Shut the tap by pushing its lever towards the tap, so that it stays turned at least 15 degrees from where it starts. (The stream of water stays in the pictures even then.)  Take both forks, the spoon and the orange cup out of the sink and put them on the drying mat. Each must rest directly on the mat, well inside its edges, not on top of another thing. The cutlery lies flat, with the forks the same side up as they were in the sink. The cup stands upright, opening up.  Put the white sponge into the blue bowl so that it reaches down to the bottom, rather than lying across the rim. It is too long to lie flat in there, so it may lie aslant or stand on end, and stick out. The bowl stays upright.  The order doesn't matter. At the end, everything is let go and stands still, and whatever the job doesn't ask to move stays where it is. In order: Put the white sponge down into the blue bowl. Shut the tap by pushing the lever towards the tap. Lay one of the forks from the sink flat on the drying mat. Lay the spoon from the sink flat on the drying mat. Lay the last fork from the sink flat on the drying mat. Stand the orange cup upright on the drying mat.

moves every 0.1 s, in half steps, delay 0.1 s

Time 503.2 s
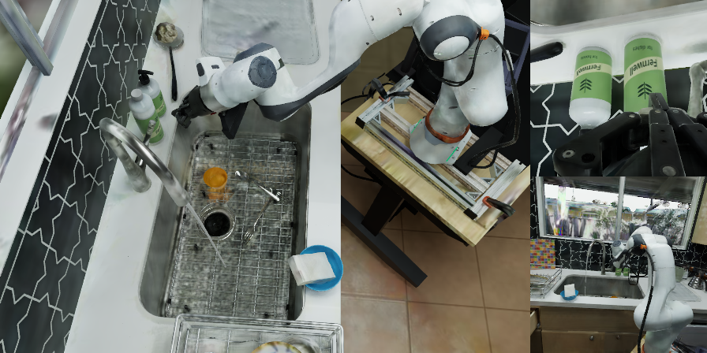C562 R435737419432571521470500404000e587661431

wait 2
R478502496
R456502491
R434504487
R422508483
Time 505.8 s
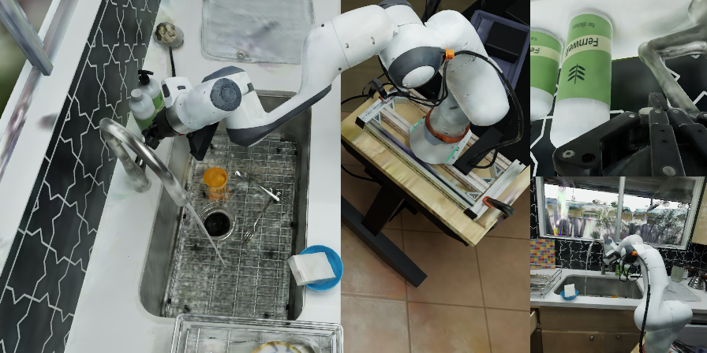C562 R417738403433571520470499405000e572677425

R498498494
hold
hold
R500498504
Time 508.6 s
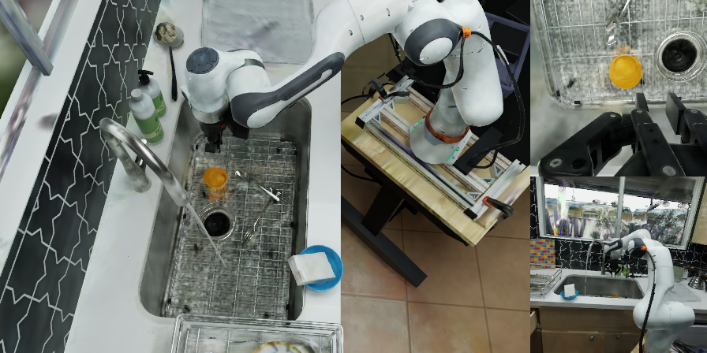C562 R465758405503600503487503401027e578669432

R536542499489492466500
R516522502492496480500
R504506504494498490500
R496494504
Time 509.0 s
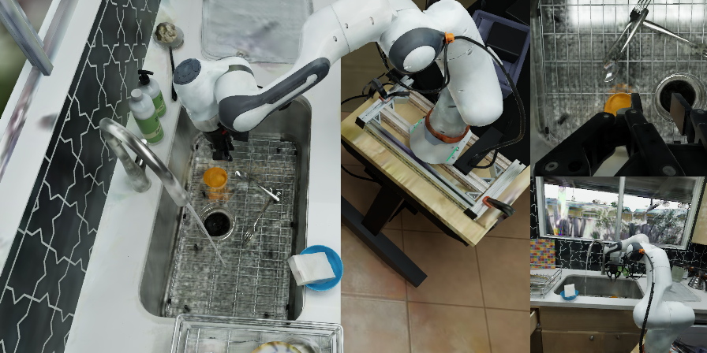C562 R471766404520598500492501400033e573675432

R496490504
R498490506
R498492506
R498494508
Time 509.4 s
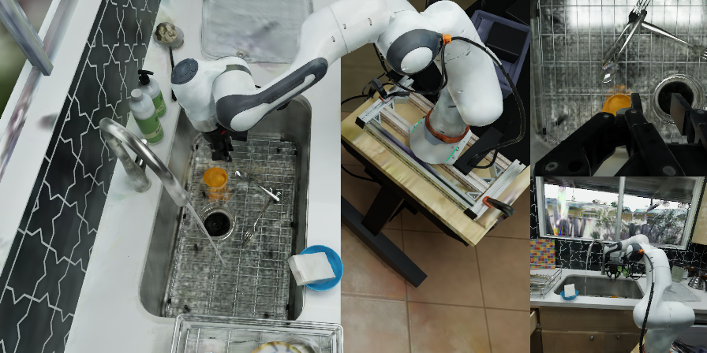C562 R471766403520598499493500400033e572676432

R498494508
R498494508
R498496508
R498496508
R500498506
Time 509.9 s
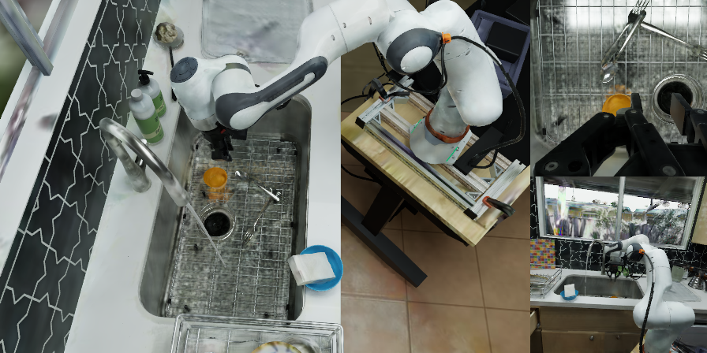C562 R471765404521598498492500400033e572676433

hold
hold
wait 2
R500500504
R500500504
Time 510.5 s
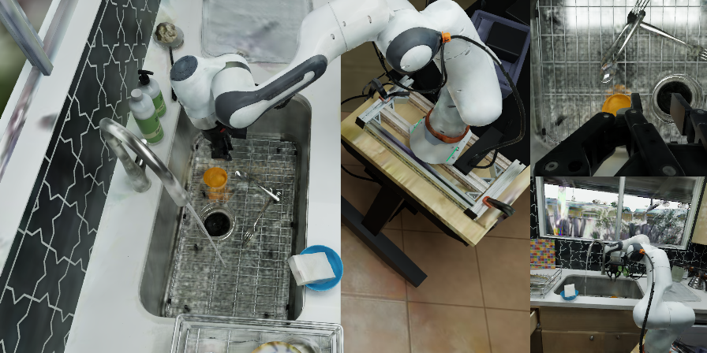C562 R471765404521598497492499400033e572676433

R500500504
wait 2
R502508500502498498500e498504496
R510526496502492496500e494510490
R520554486500484490500e488520478
R532586474498476486500e481530462
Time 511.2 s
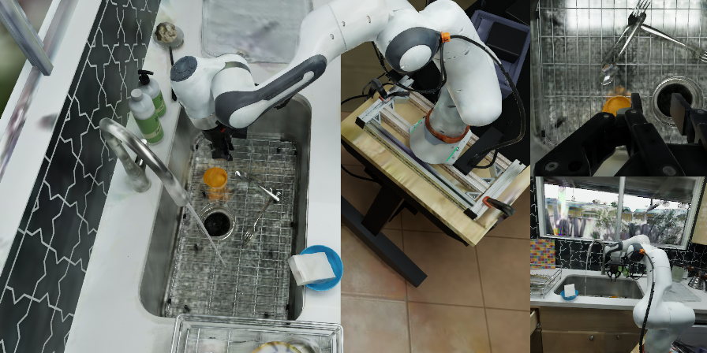C562 R472766404522597498494499400033e571677433

R545614463496470480500e479542444
R557636459496462476500e479550428
R567646461496456476500e481556414
R572648467496452476500e487560404
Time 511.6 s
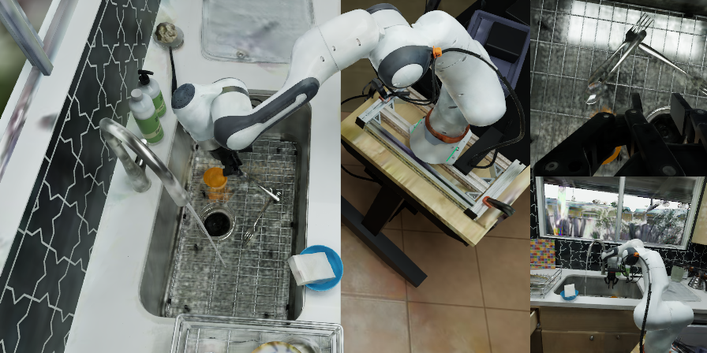C562 R479783399533594499510495401033e568683426

R572642475496448478500e496562394
R568630483498446482500e506562388
R560614491498444486500e518562384
R548592495498442490500e528558382
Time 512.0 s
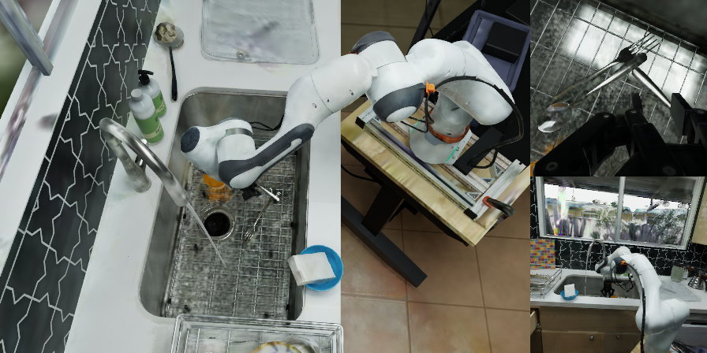C562 R491806393545589506535489407033e566694412

R532570498498440496500e540556381
R514546496500440500500e550552385
R500522492500442506500e556546391
R488502486500442508500e562540399
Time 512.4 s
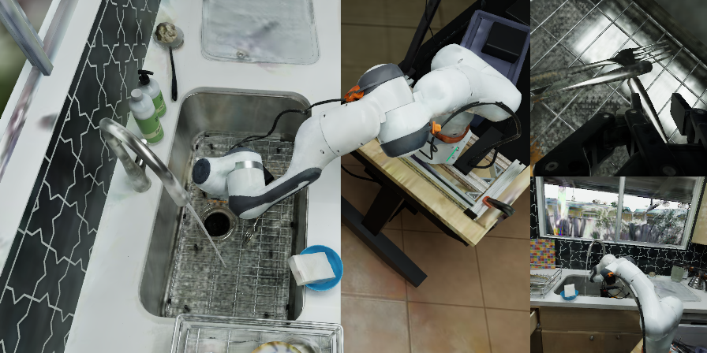C562 R498819391546587518561484422033e571703395

R478486482500446512500e565534409
R474474478500450512500e563530421
R472468478500456512500e557524435
R472468482500466512500e547516449
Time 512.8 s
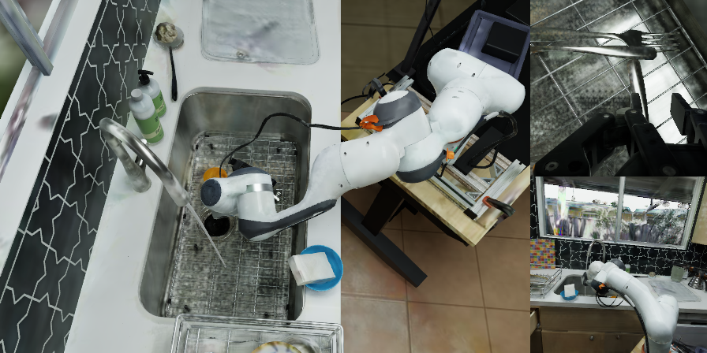C562 R497819386537588529580485442033e579709382

R476472490500476510500e535508465
R480476500500488508500e522502480
R484480506498496506500
R486482508498500506500
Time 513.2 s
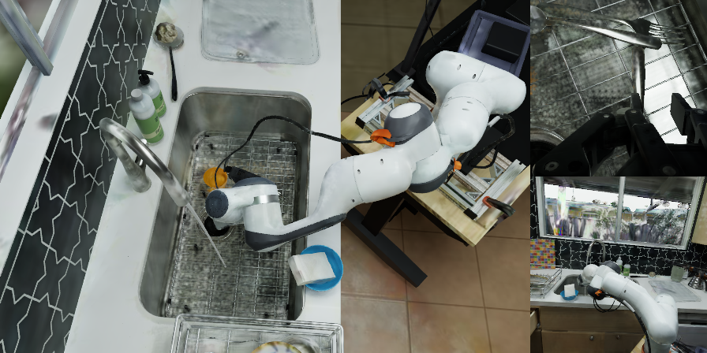C562 R495817383531589534588488453033e584712377

R486482508498500506500
R488482504498500506500
R488482502498502506500
R490484502498502506500
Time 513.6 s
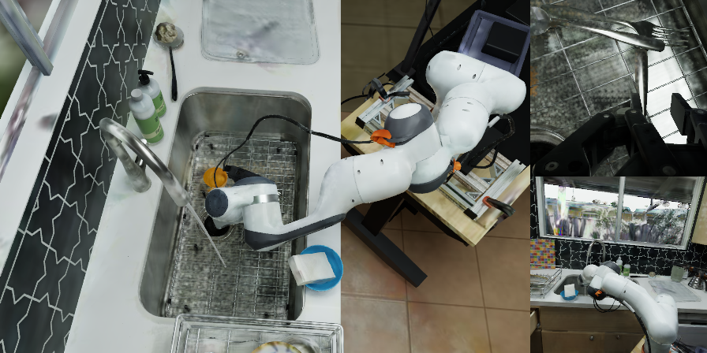C562 R495817384530589534588487454033e584712377

R490484502498502506500
R490484502498502506500
R488482502498502506500
R488482502498502506500
R490484502
R494488500
R496488498
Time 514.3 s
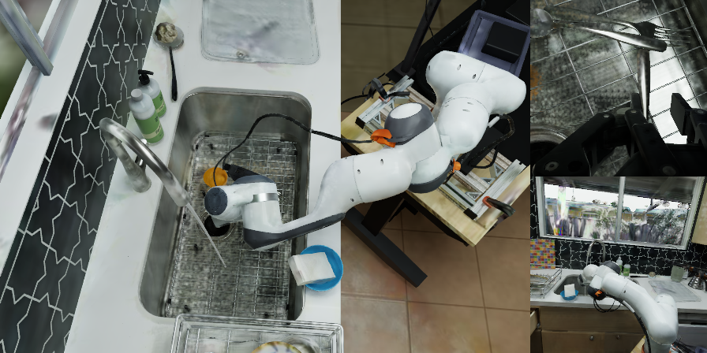C562 R494816384530589533588488453033e584712377

R496490498
R496492498
R496492500
R496492500
R496492500
R496492500
R496492500
R496492500
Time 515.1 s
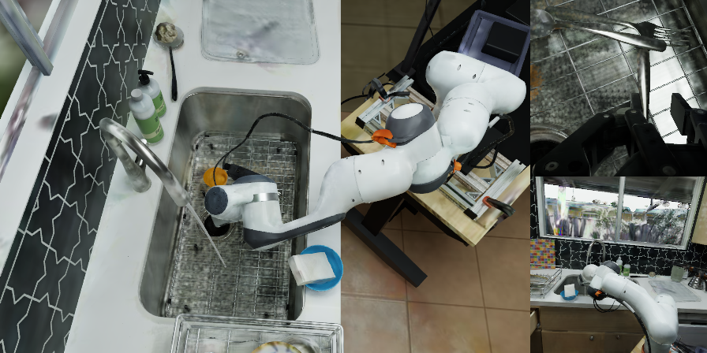C562 R494816384529590533588489453033e584712377

R498496498
hold
hold
hold
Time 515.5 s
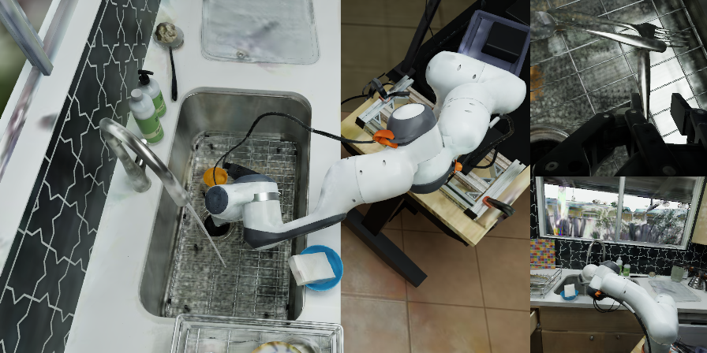C562 R494815384529590534588489453033e584712377

hold
hold
hold
hold
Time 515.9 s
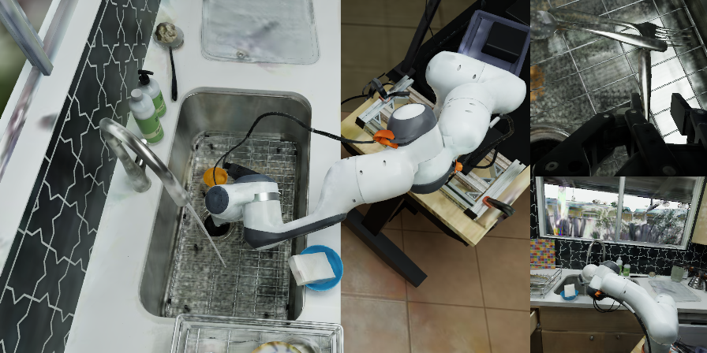C562 R494815384528590533588490453033e585712376

hold
hold
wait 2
R502520500
R502536500
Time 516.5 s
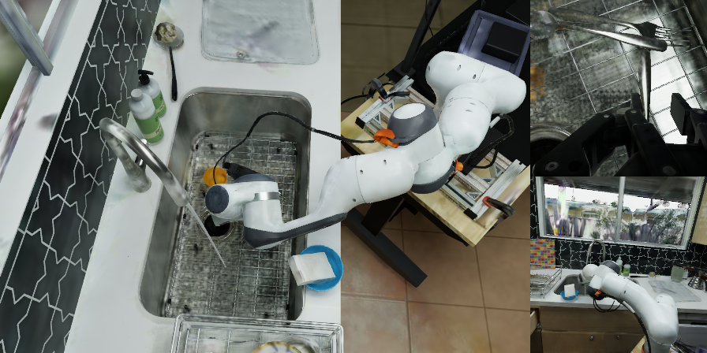C562 R494815384528590533588490453033e585711376

R502546500
R500552502
R496550506
R492548508
